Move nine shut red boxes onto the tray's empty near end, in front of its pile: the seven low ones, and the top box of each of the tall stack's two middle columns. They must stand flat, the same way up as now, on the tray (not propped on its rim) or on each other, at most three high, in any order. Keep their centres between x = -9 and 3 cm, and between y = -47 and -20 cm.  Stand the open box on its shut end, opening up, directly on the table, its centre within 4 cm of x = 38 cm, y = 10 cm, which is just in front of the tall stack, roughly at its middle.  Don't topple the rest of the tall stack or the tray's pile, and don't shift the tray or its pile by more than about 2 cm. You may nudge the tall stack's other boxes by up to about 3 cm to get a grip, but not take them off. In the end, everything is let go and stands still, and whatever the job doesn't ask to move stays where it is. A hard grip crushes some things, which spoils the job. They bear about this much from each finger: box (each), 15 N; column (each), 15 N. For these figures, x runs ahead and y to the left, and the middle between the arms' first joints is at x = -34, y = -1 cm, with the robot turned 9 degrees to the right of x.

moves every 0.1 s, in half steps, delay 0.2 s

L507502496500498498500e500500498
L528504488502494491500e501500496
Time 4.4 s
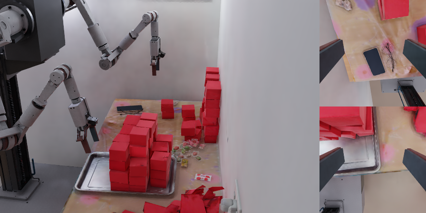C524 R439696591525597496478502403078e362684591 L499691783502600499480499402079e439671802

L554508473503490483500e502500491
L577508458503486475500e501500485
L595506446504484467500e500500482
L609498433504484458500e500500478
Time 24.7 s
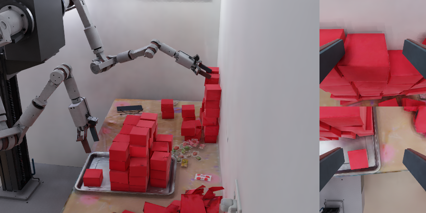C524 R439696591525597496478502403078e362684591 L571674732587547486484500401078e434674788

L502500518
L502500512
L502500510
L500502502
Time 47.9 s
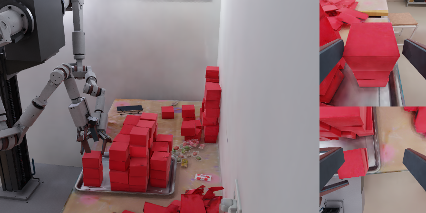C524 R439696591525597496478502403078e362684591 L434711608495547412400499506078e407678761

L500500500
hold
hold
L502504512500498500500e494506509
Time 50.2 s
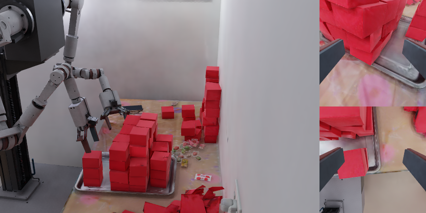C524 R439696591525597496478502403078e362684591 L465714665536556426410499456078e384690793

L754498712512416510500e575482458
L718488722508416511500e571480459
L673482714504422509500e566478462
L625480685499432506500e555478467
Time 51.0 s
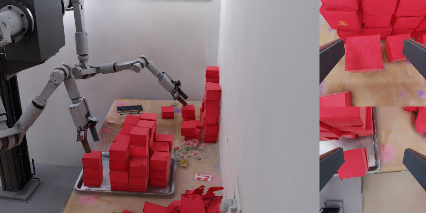C524 R439696591525597496478502403078e362684591 L543714743569572496494500400078e409683779

L500500500
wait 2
L500512502
L500524502
L498528502e511506543
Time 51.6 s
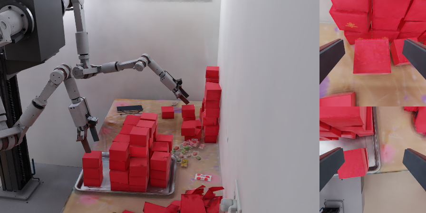C524 R439696591525597496478502403078e362684591 L543714743569572496494499400078e410683779

L498528502500498500500e516506550
L501528504
L500528502
L500530502e507502525
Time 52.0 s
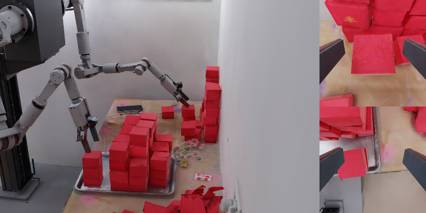C524 R439696591525597496478502403078e362684591 L544720744570572496495499400078e411684785

L498524502500498500500e512500530
L500522502502498500495
L500526500502500500495
L498524500500500500495
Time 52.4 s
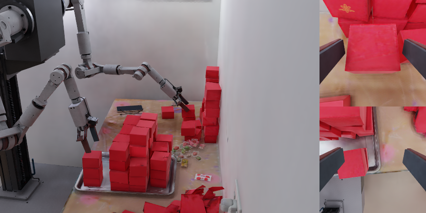C524 R439696591525597496478502403078e362684591 L544725744570572497496499400077e412684789

L498512500500500500495e505500515
L500504500500500500495e509500515
L500500500500502500495
L500500500500500500495
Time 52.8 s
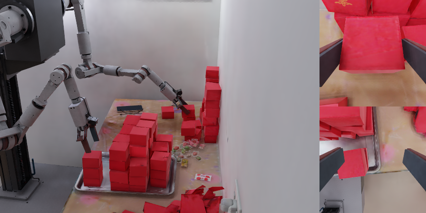C524 R439696591525597496478502403078e362684591 L544729744570571497496499400071e412684790

L500500500500500500495
L500500500500500500495
L500500500500500500495
L500500498500500500495
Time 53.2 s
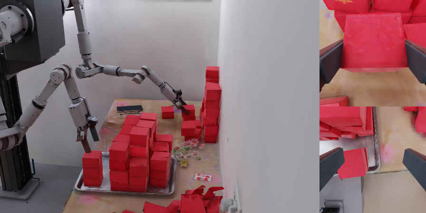C524 R439696591525597496478502403078e362684591 L543729744570572497496499400065e412684791

L500500500500500500495
hold
hold
hold
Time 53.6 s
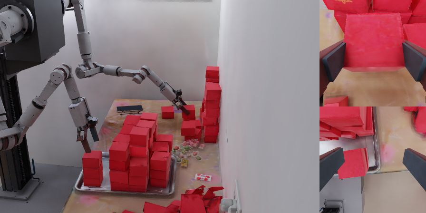C524 R439696591525597496478502403078e362684591 L543729744570572497496499400060e413684791

L500480500500500500495
L500460500500500500507
L502424498
L502396500
L504430497e525492503
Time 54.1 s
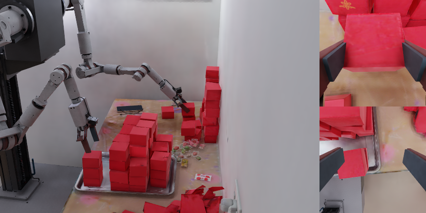C524 R439696591525597496478502403078e362684591 L543724745569572497496500400060e414684791

L502480498e512496510
hold
hold
hold
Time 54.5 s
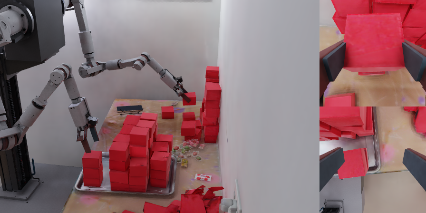C524 R439696591525597496478502403078e362684591 L544711743570571496496499400060e417683791

hold
L483504477500508502500e496502501
L434518413503532505500e478508504
L362536340504560511500e457518511
L289542291501580514500e440522514
L227534275497592515500e427524514
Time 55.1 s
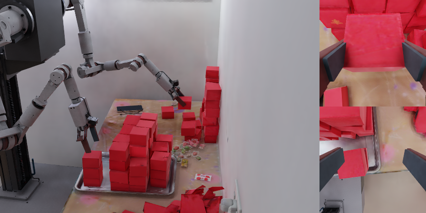C524 R439696591525597496478502403078e362684591 L534714731566574486479501402060e414684792

L328518373498554509500e455514509
L313504388495554507500e455512509
L240490362489576508500e441514512
L231482378486572511500e441512510
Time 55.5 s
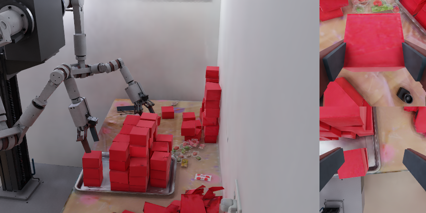C524 R439696591525597496478502403078e362684591 L489720694544578456432496427060e402688794

L333482438491542506500e463506507
L436492478496516503500e486502503
L489498496
L500500500
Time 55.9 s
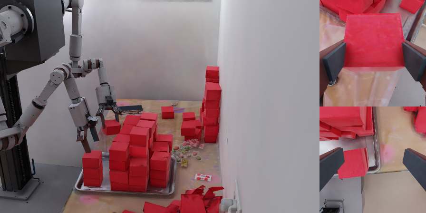C524 R439696591525597496478502403078e362684591 L447717674518576437409488460060e393690796

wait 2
L498502492e501500494
L493512467500508498500e510498480
L489522433499518496500e521494461
L484528407499524494500e530490445
L479532392498528492500e536486434
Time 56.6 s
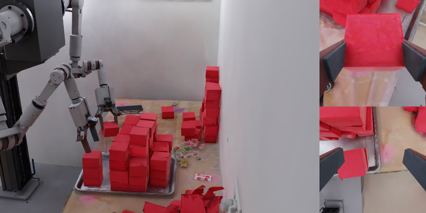C524 R439696591525597496478502403078e362684591 L445720667514575436406489466060e395689791

L477534384496532493500e539480429
L477532384496530493500e542476424
L479528394496528493500e540472427
L479526406496526493500e535470432
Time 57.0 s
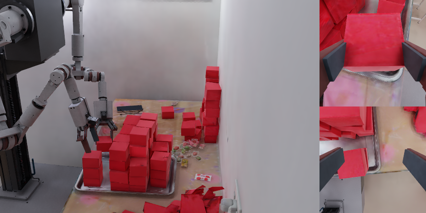C524 R439696591525597496478502403078e362684591 L441726647505573432401494486060e401686780

L486520421497520495500e529472441
L491514443499514494500e522476455
L495506466499508496500e513486473
L496502489e504494489
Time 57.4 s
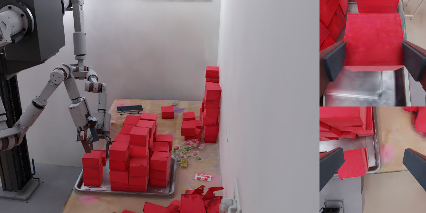C524 R439696591525597496478502403078e362684591 L437731628497572430400499503060e408681767

hold
hold
hold
hold
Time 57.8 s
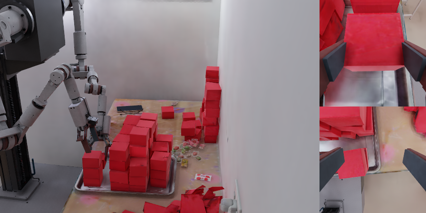C524 R439696591525597496478502403078e362684591 L436732626496572430400500506060e409679764

L501512496
L500524492
L501528494
L501526494
L501520496e483500487
L499514496e481500487
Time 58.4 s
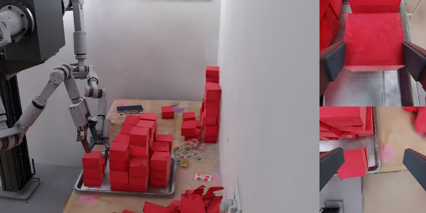C524 R439696591525597496478502403078e362684591 L436736624496572430400500506060e409679763

L497512495
L499508496500500500519
L500502500500500500519
L500500500500500500514
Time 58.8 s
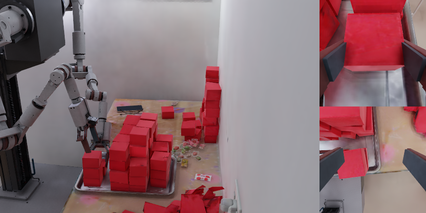C524 R439696591525597496478502403078e362684591 L437739623496571430400500506062e407678761

hold
hold
hold
hold
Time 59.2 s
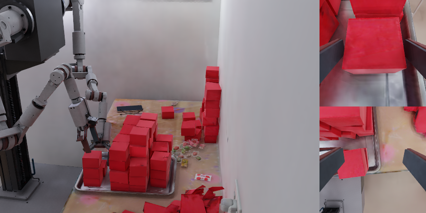C524 R439696591525597496478502403078e362684591 L437739623496571430400500506078e408678762

L500452508
L501404516
L502434508
L502482500
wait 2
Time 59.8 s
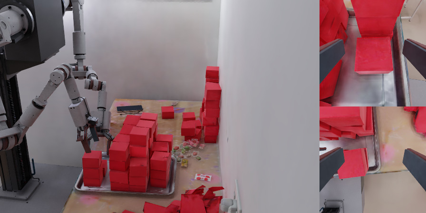C524 R439696591525597496478502403078e362684591 L437726624496571430400501506078e408679762

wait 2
L500500510500496502500e496504509
L505500536501488506500e487516529
L510502571502480512500e474528556
L512500600503474514500e465536578
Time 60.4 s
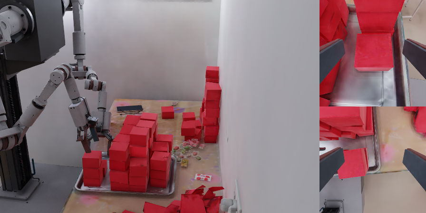C524 R439696591525597496478502403078e362684591 L437727626497572430400499503078e407680765

L511496618503468516500e457536592
L510492624501466516500e454532597
L509488616501470514500e457524590
L505490597502476510500e465516572
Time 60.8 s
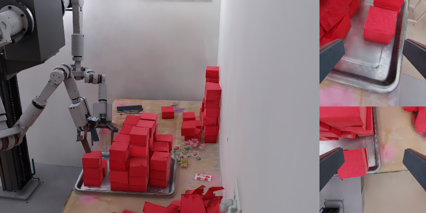C524 R439696591525597496478502403078e362684591 L440725647504573431402488482078e400686780

L502492559501486506500e478508545
L499500525e491502518
L499500504
hold
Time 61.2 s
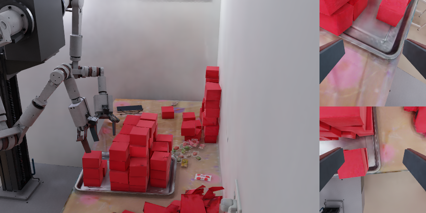C524 R439696591525597496478502403078e362684591 L441724664509574433407482468078e394689793

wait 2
L519504502502494500500e504500497
L571512510505482497500e520496488
L636518520511468494500e542490473
L692516531515454491500e562484461
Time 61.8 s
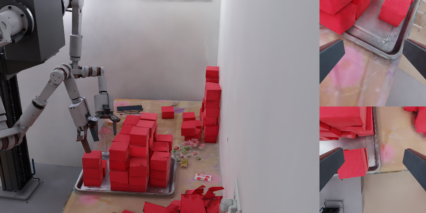C524 R439696591525597496478502403078e362684591 L444725665511575434408482464078e395689792

L727504544512442489500e574476453
L742488558509438486500e580470449
L738470567507436486500e581462445
L720456570504438487500e579458446
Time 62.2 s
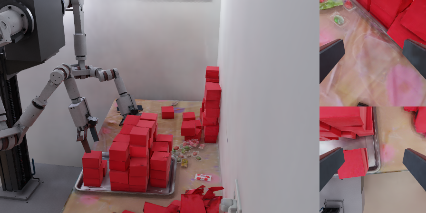C524 R439696591525597496478502403078e362684591 L492727675542578454431494427078e409684783

L691446566501444485500e569456449
L652448557499454486500e557460458
L608454542498466490500e543468469
L560472527499480494500e527480480
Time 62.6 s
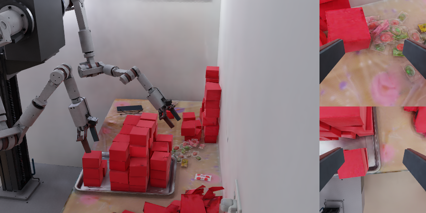C524 R439696591525597496478502403078e362684591 L529719688562574475463499407078e422677774

L522486508500494498500e509492492
L506496501
hold
hold
